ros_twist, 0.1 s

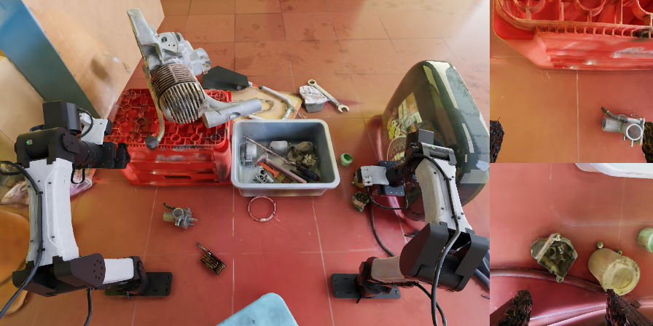R 272 -388 171, 24 20 -95, 97 1 25, 49. L 274 390 316, 48 -3 -88, 0 -100 3, 94. Camera -142 7 937, 54 2 -84, 1 -100 -1

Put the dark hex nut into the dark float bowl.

finished: true
